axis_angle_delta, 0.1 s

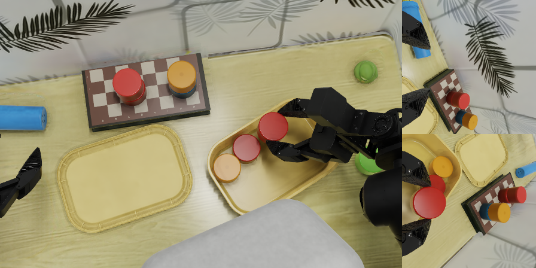R 341 -144 106, 33 57 -76, 86 -51 -1, 53. L 364 297 197, 71 -39 -58, -48 -88 0, 65. Camera 147 24 1119, 20 -3 -98, -16 -99 0

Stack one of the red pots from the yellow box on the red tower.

right position: 1.8 3.5 3.0; rotation: 0.02 -0.36 0.93 3.2; gripper: 4.0
left position: 0.0 0.0 0.0; gripper: 6.6
